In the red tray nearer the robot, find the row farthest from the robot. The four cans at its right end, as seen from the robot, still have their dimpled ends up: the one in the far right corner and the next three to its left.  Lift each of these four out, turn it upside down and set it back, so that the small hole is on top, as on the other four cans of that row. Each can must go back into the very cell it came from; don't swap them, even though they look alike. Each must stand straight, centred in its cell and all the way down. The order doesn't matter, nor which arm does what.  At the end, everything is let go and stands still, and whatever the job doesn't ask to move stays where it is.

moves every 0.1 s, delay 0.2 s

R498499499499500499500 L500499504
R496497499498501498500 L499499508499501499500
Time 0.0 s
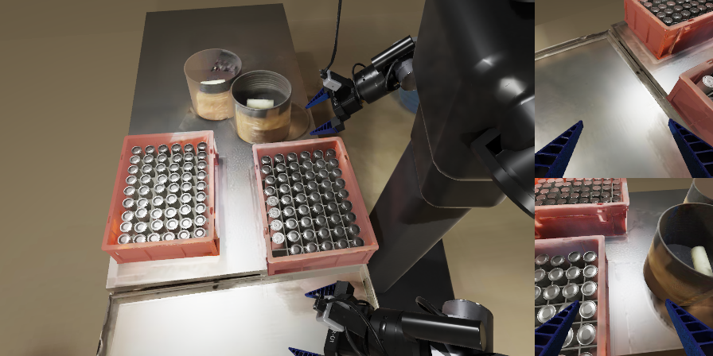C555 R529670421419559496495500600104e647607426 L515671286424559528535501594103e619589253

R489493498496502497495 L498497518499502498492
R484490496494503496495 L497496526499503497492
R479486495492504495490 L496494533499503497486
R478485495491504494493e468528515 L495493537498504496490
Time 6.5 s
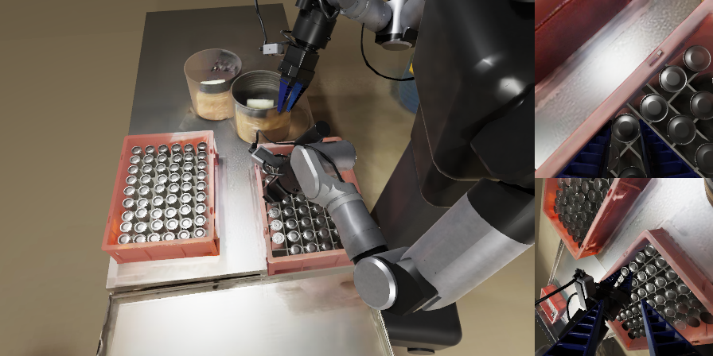C555 R509647406461580455551560562046e588618461 L501694374460587530560500580034e553630295

L500500500500500500471
L500500500500500500471
L500500500500500500471
L500490500
L500481500
L498470500
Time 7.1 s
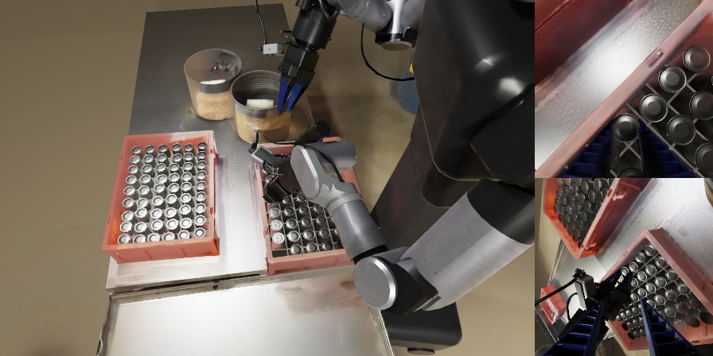C555 R509647406461580455551560562046e588618461 L502693375461587530560500580030e552630295

L498465500
Re501495506 L498462500
Re502494506 L498462501
L498473501
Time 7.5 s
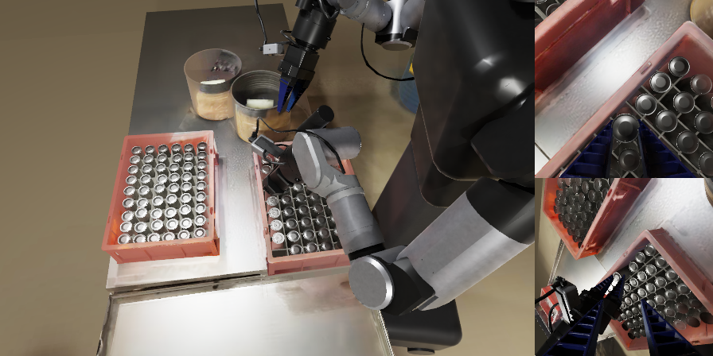C555 R509647406460580455551560561046e588618462 L502681374461587530560500580030e549628295

L497473501502499500490e485492500
L499468500502499498490e482489499
L494467499506497497490
L495473499509494495490
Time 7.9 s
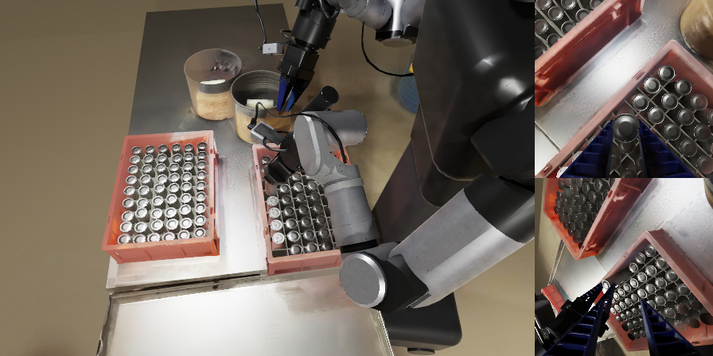C555 R509647406460580455551560562046e588617463 L502669374462587530560498580030e545626295

R501500500498501499500 L494480496511492492490
R501500500 L495484496513492491490e501497484
R499500500497502497500 L493487494514490490490e504497480
R499500498495502496500 L494488494514490490490
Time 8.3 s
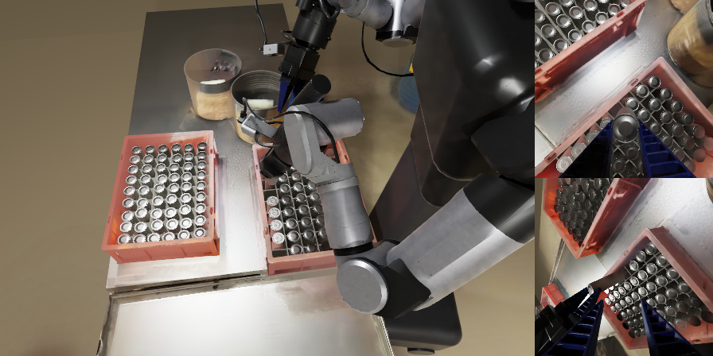C555 R510647406461580454552560561046e588617463 L500661374468586541551479584030e544625292

R498500498493503495500 L495489494514490490490
R498500497492504494500 L496491494514491490490
R497500497491505493500 L496491495514491490490
R498500496489505492500 L496492494514490490490
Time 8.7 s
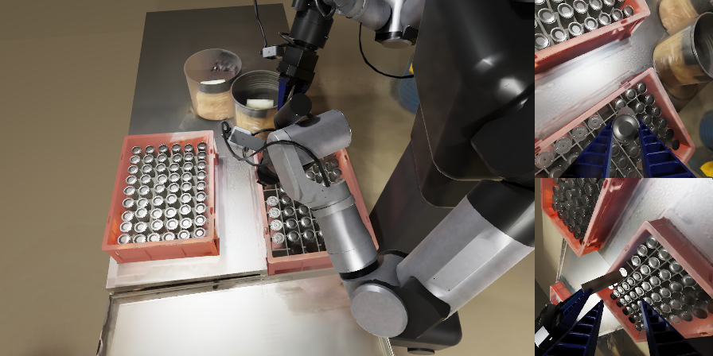C555 R510647405465578448559561553046e587618462 L499656372475580554535455582030e548625287

R498500496488506491500 L497493494514490490490
R498501496488506491500e499502498 L498494495514490490490
R498501495488506491500e498502498 L499495496514490489490
R498501495488506490500 L500495497514490489490
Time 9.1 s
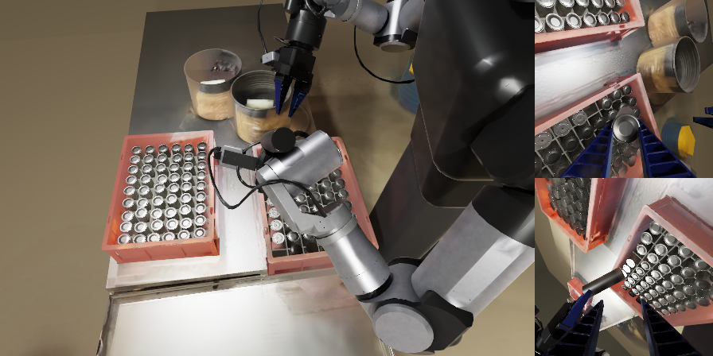C555 R510647402470572438570561538046e587619460 L498653370478572566517436575030e555628284

R499501494488505490500 L500496497514490490490
R498500495488505491500 L501496497514491490490
R498500496488506491500 L502497497514491489490
R498500496488506491500 L502497498514491489490
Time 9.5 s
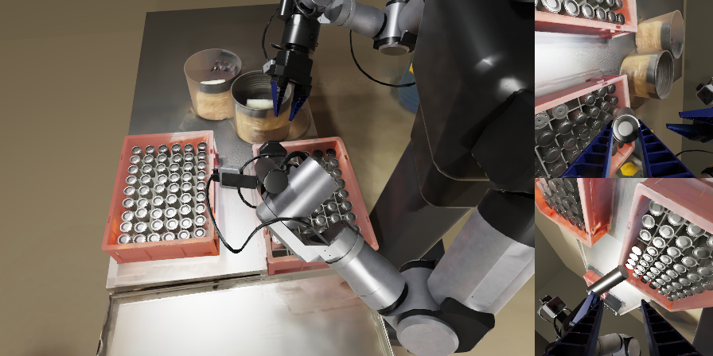C555 R510648400475565428580556522046e586621458 L499651370479560577497421561030e563631283

R498501496488506490500 L503497499514490489490
R499502495488506490500 L504497499514490490490e523503498
R499501495488506491500 L505498500514491490490e523501496
R499501496488505491500 L506500500513491489490
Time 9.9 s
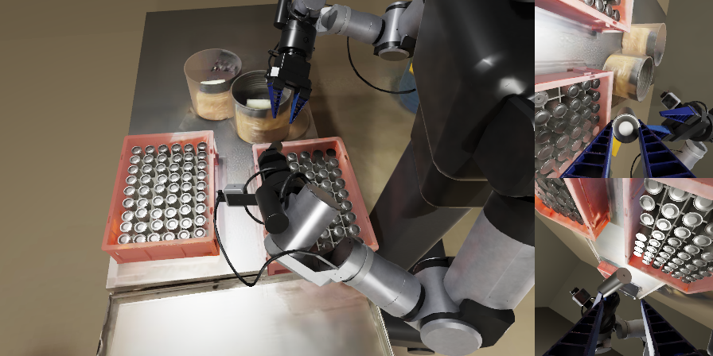C555 R509648397477553418589545504046e586623455 L501649370476545586475411539030e573633285

R498501497490505492500 L506499502513491489490
R499501498492504494500 L505498502512492491490
R499500498494503496500 L504499501509494493490e514498495
R499501499496502497500 L503499501507495495490e510497491
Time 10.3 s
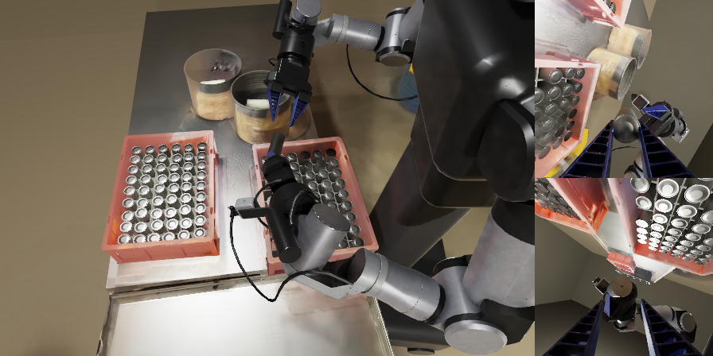C555 R509648396477545414593537495046e587625453 L503649371472534590461411522030e581633285

R499500499497502498500 L505501501506496495490
R499500499497502497500 L505500502506496495490
R499500500498501498500 L503500502504497497490
R499500500498501499500 L502499502503498498490e503497492
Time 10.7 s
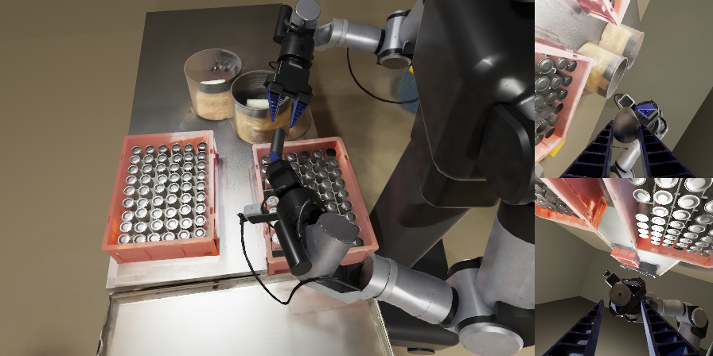C555 R509648395477542412594532490046e587625451 L505648371468527591453412510030e585633284

L502498502503498498490e502496490
L502501500
hold
hold
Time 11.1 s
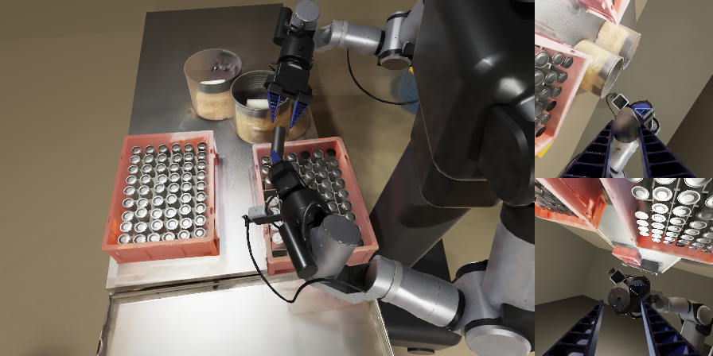C555 R509648395477541412594531489046e587626451 L505648372467525591451413506030e587632283

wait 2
R498500494
R497500489499500500500
R497499486
R497499486
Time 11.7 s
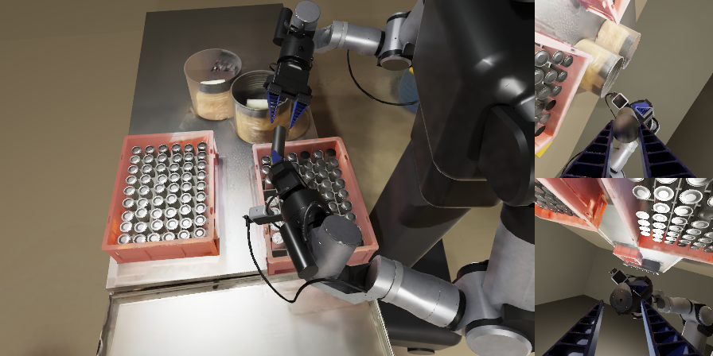C555 R508648392476540411594531488046e587626450 L505648372467525591451413506030e587632282

R497499487 Le497497492
R498499488 Le497497491
R499499491 L501500501
R499499493 L501499502
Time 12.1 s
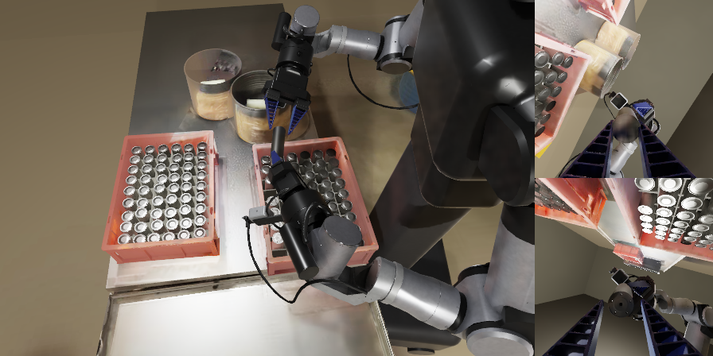C555 R507648388476539411594531488046e586627448 L505648371467525591451413506030e587632281

R499500496500499500460
R499500498500499500460
R500500499500499500467
R500500499500500500472
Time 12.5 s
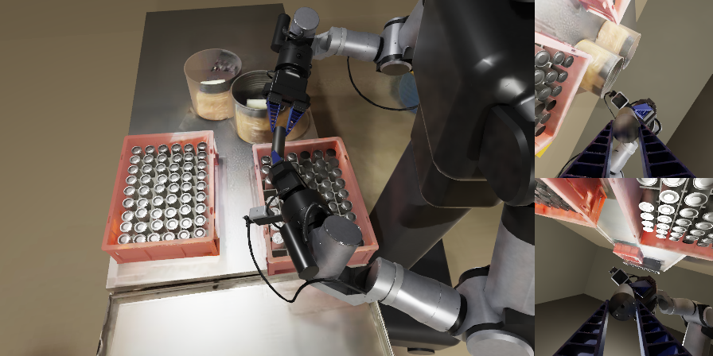C555 R507648387477539411594531489029e586627447 L505648371467525591451413506030e587631280

R500500499500500500472
R500500499500500500472
L501499501501500500516
L501499501501500500516
L501500500500500499514
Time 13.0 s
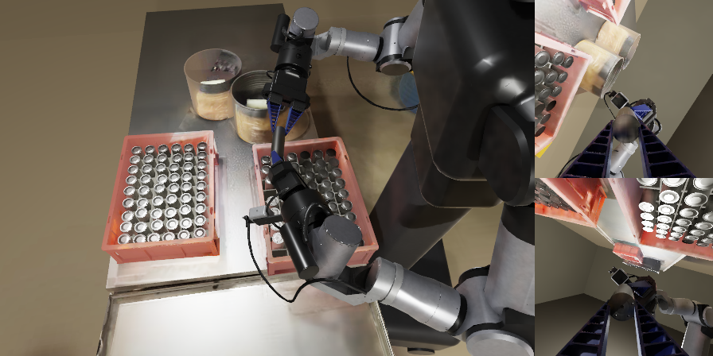C555 R507648387477539411594531489029e586627447 L505648371467525591451413506030e586631280

L500501499
hold
hold
hold
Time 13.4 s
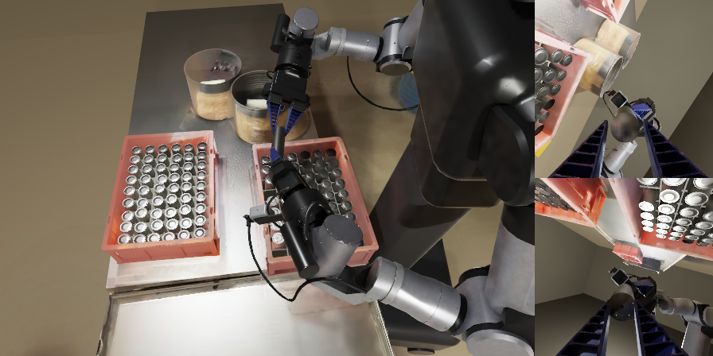C555 R507648387477539411594531489029e586627447 L505648372467525591450413506044e586631280

R500500501 L499501498
R500500502 L499501496
R501500505 L498501492
R501500508501499500490 L498501488
R500500510504499501490 L498501485
R497500509506498502490 L497501484
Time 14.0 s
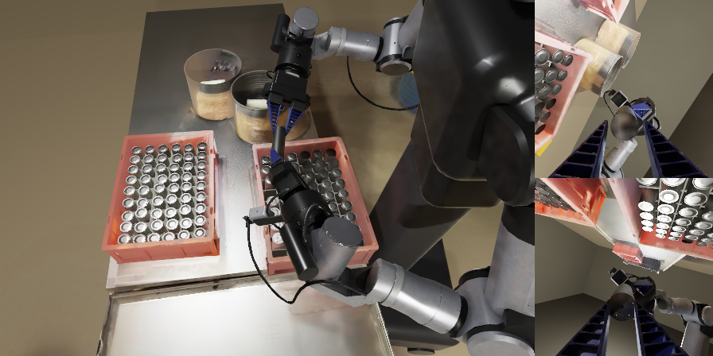C555 R507648388477540411595530490029e585627448 L505647370467525591450413506044e586631279

R496500506511496503490 L497501484500500500500
R495501504514495504490 L497500484
R496500501516493505490 L497499485501500500500
R496501500517493505490 L498499486
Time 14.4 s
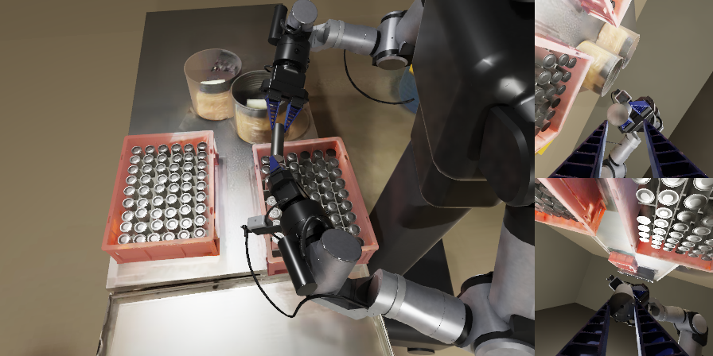C555 R506649391479551417594535498029e582625452 L505647364468525591450413506044e587630276

R495500498517493505490 L498500485500501499500
R496500497518493505490 L498499485e497495491
R496500496518493505490 L496498486
R496501495517492505490 L498498487501500500500
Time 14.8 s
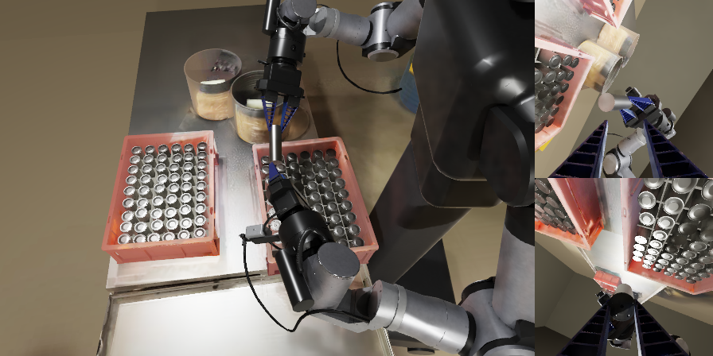C555 R504650390483572432591539518029e574620455 L504646358470524592450414506044e586628274

R497502495517492505490 L498499486
R497502495518493505490 L497500485500501500500
R497502493518493505490e473483503 L497499485
R498503492517493505490e471481502 L497498486
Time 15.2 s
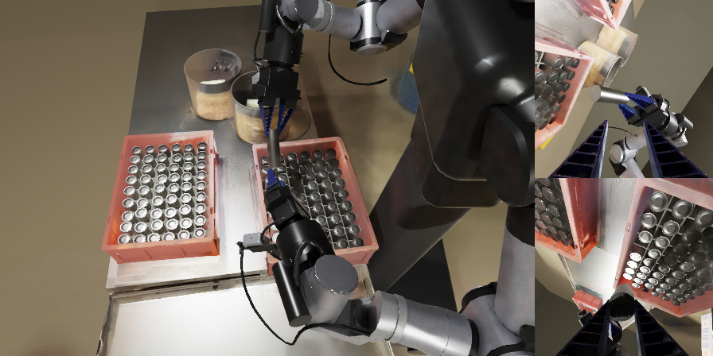C555 R503652389483584448586538533029e565616455 L504645354471523593450413506044e586627272

R498504493518493505490 L498498486501500500500
R499505492518493504490 L498498486
R498505490517492504490 L497499485501500499500
R499506490517493504490e468479488 L497498486
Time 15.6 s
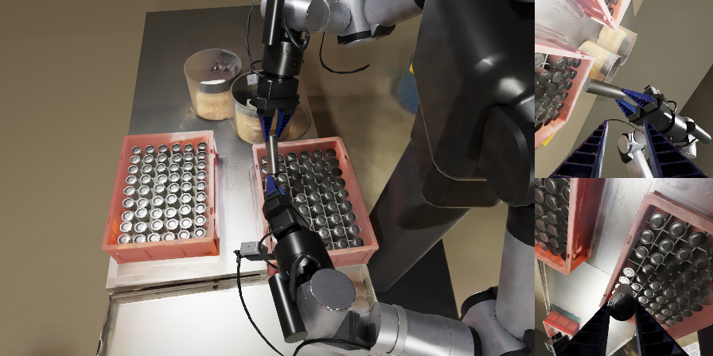C555 R502654386481593469581532550029e554610454 L503644349472522593451413506044e585626269

R499507490518493505490e467476487 L497499486500501500500
R498507492519493505490 L497498486
R500509490518493504490 L497498485
R500509490517493504490e474483471 L497497486501500500500
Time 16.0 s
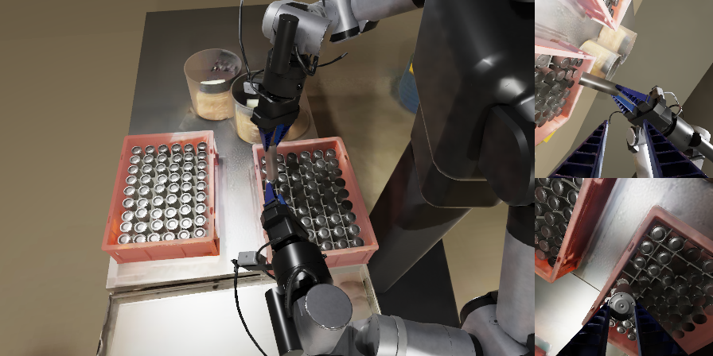C555 R501657382477597492573523564029e542604446 L503643344474522594450414506044e584625268

R501509491516494504490e475480473 L498498488
R499508493515495504490 L497499490
R499507495512496503490 L498499492
R499503498506498501490e489485489 L498499495
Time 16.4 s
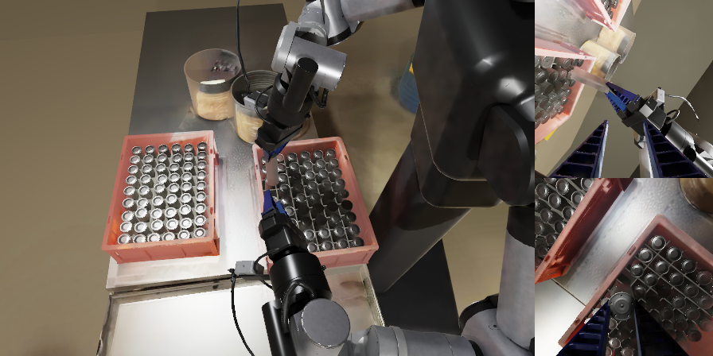C555 R502661378472595511567511574029e533598436 L503643340474521594450414506044e583624266

R499502499505498501490e489481492 L499499497
R496502500506498502490 L499500497
R499504498506498502490 L499500497
R499503499506499502490 L499500497
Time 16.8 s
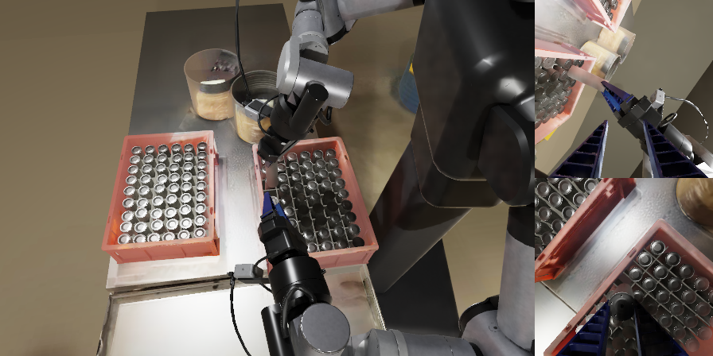C555 R502662376470594518564506577029e529594429 L502642339474521594450413506044e583624266

R500502499505499501490e490481489 L499499497
R499502499504499501490e489477489 L499500498
R495501501505498502490
R498501500503499501490
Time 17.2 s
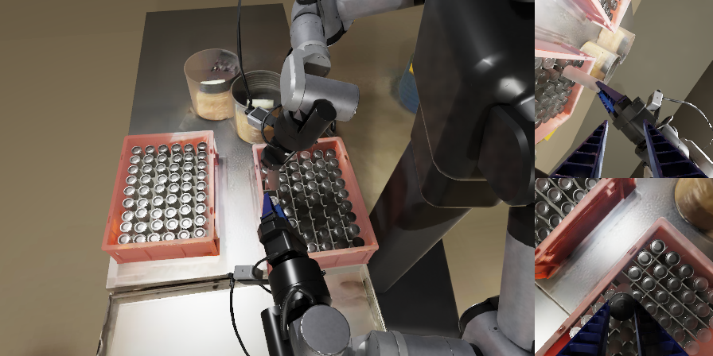C555 R502664375468592523562502578029e527591424 L502642338474521594450413506044e583624265

Re498495496
R498499502e498494499
R498499501
R499499501
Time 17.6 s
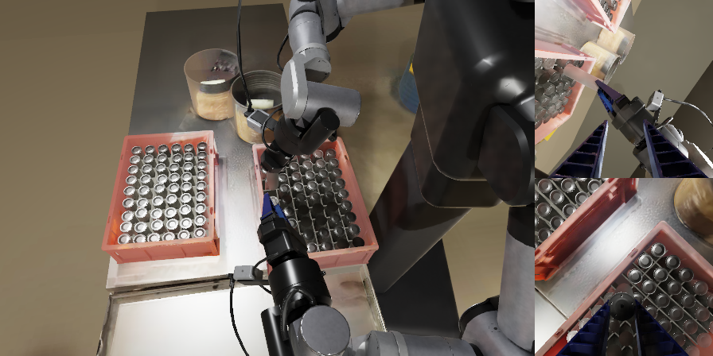C555 R502664375467591525561500579029e526588422 L502642338474521594450413506044e583624265

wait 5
R498504501
R498509501500500501490
R498512500
R500513499e497492498
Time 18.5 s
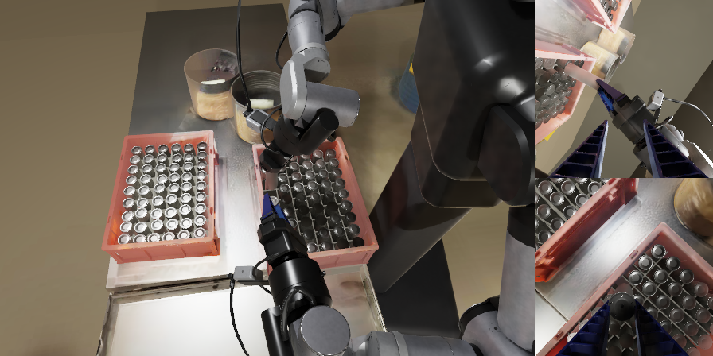C555 R501665375466591525562501579029e526587422 L502642338474521594450413506044e583624265

R500513500e497490497
R498512501
R499512501
R500513500
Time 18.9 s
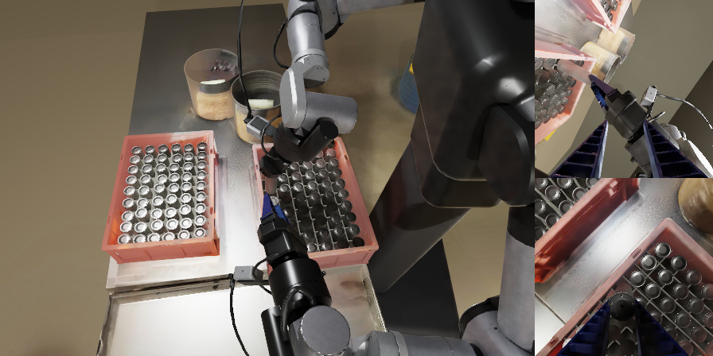C555 R501670375466591525562501579029e525587421 L502642338474521594450413506044e583624265

R501512500
R501512500
R501514500e500502498
R501517500e501504497
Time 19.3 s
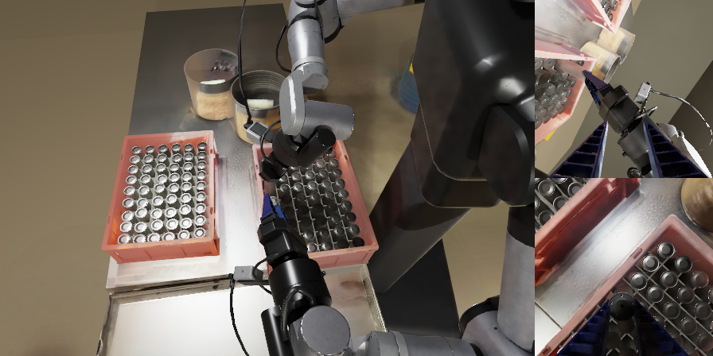C555 R501675375466591525562501579029e526589420 L502642338474521594450413506044e583624265

R500521500
R500523500
R502521501
R501517500
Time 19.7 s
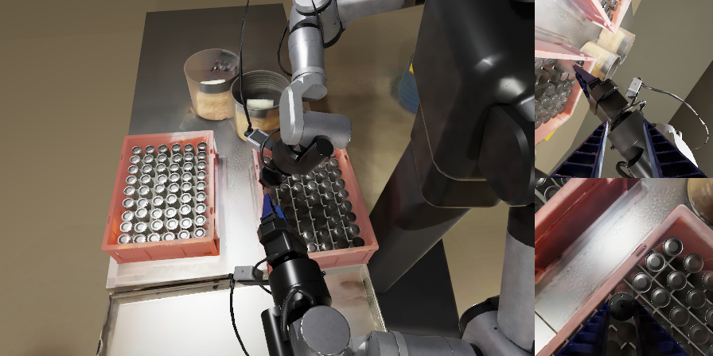C555 R501683375466591525562501579029e527591419 L502642338474521594450413506044e583624265

R501514500
R501511500
R501509500
R501508500
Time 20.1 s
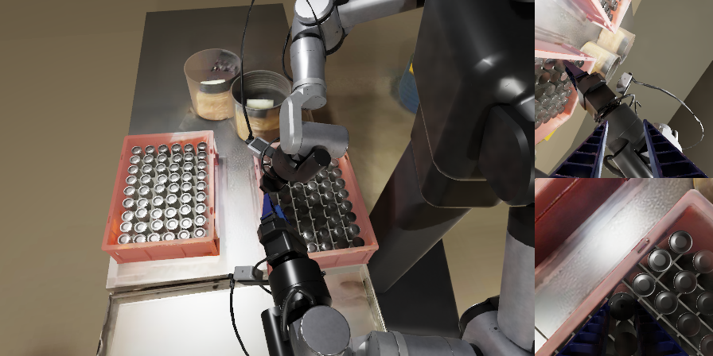C555 R501688375466591525562501579029e528594418 L502642338474521594450413506044e583624265

R501507500
R501507499
R501507499
R501506500
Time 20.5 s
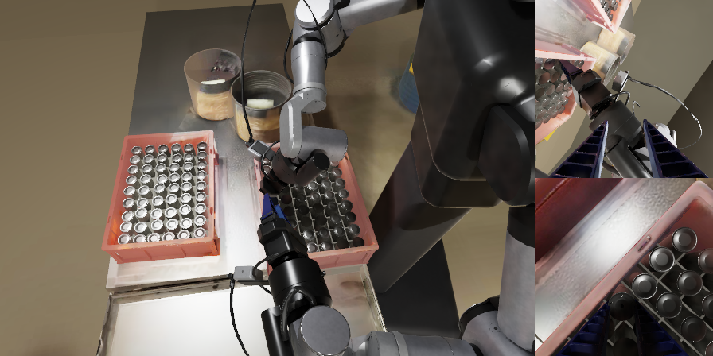C555 R501691375466591525562501579029e529596417 L502642338474521594450413506044e583624265

R500504500e503506503
Re503505503
hold
hold
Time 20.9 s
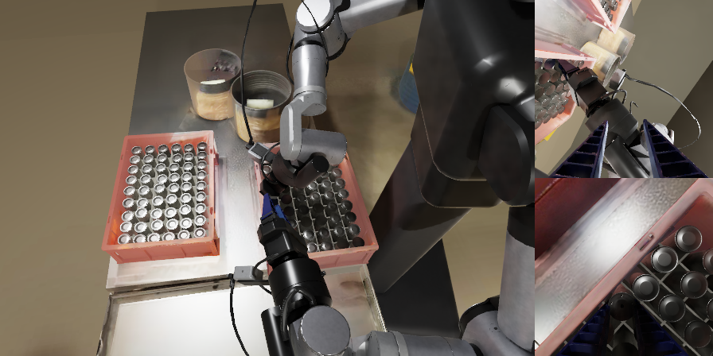C555 R501692375466591525562501579029e529597417 L502642338474521594450413506044e583624265

hold
R501500500500499500514
R501500500500499500507
R501500500500500500505
hold
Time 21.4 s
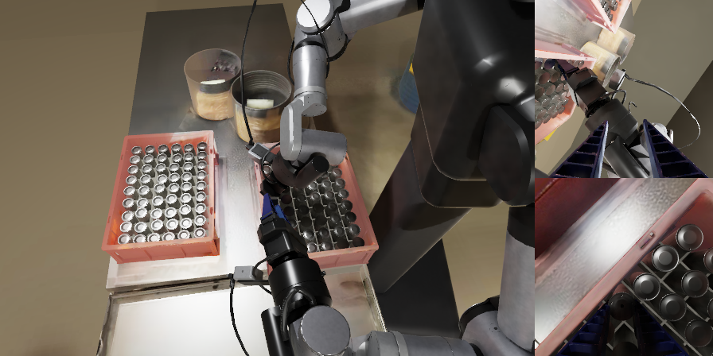C555 R501692375466591525561501579037e530598417 L502642338474521594450413506044e583624265

hold
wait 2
R501498500
R501496499
R503490497
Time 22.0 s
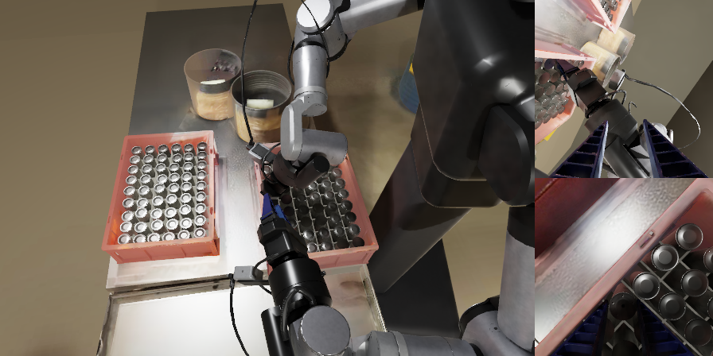C555 R502692375466591525561501579035e529598417 L502642338474521594450413506044e583624265

R504485496
R505483496499499500509
R505483497499500500509
R503487504498501498506
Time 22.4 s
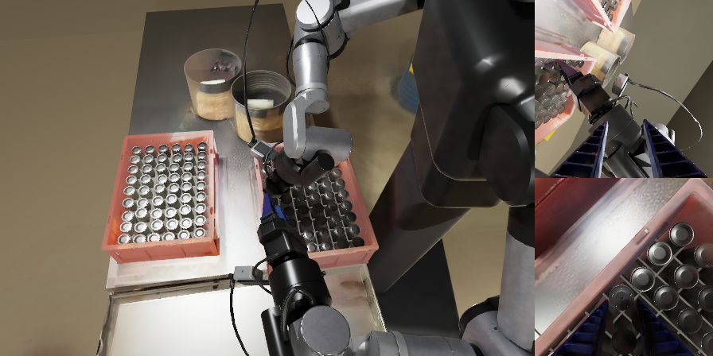C555 R504688374466591525561501579038e529596418 L502642338474521594450413506044e583624265

R501491509498501497500
R498496516498502496500
R499500516497502495500
R497505514497502497500
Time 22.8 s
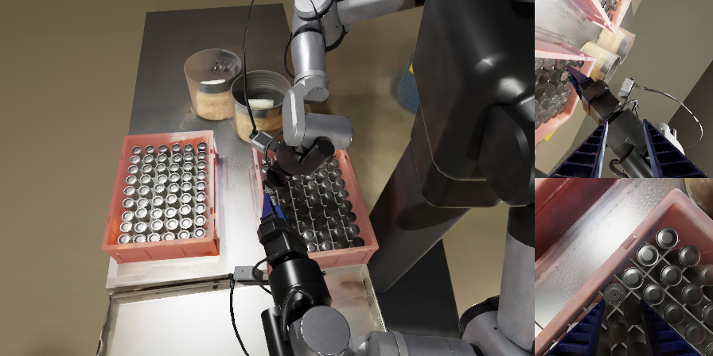C555 R504684377470593524563500578044e528594423 L502642338474521594450413506044e583624265

R498508508
R497511504
R496514505
R498509503e504508501
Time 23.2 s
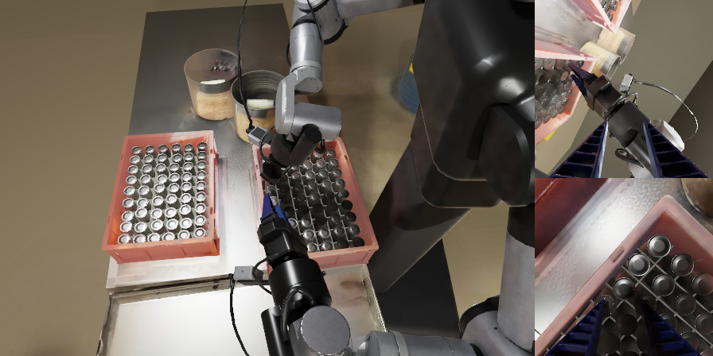C555 R503687382473594521564501577044e529594428 L502642338474521594450413506044e583624265

R500508502e504508500
R499508500
R498508501
R499505501
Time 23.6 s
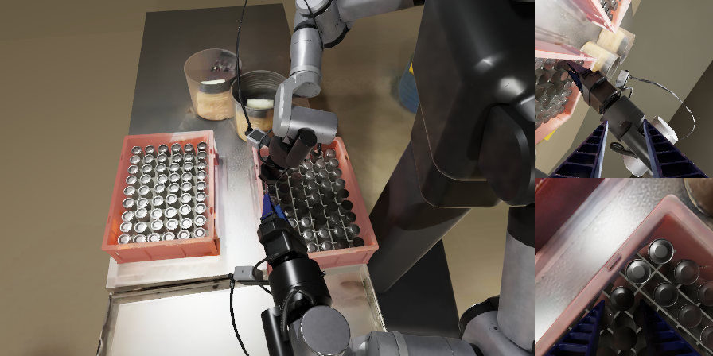C555 R502690383473594522564501577044e530596428 L502642338474521594450413506044e583624265

R499505501500500499490
R499505500500500499490
R499506501500500500493
R500506501
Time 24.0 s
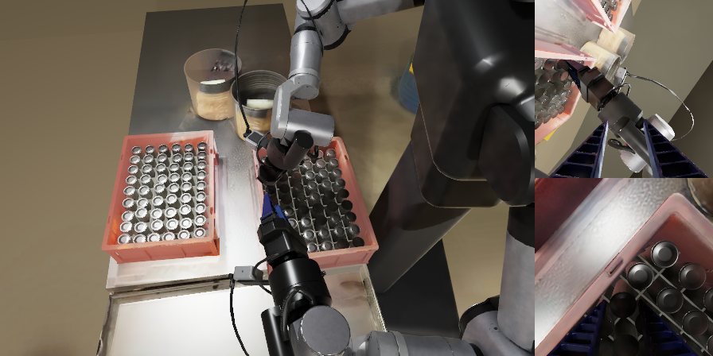C555 R501692383474594522564500577035e530597428 L502642338474521594450413506044e583624265

R500506501
R500504500
R500502500
hold
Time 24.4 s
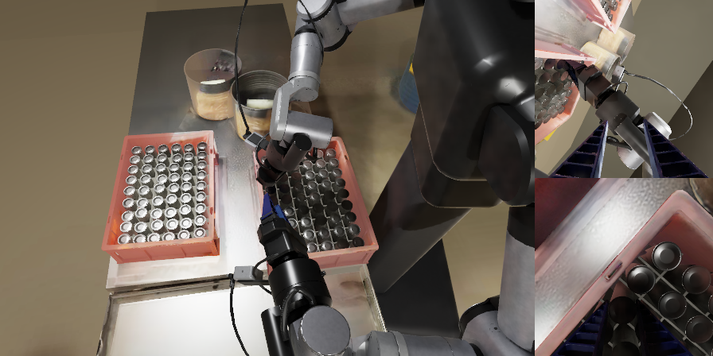C555 R501694384473594522564500577034e531598427 L502642338474521594450413506044e583624265

hold
R500501500500500500466
R500500500500500500466
R500500499500500500471
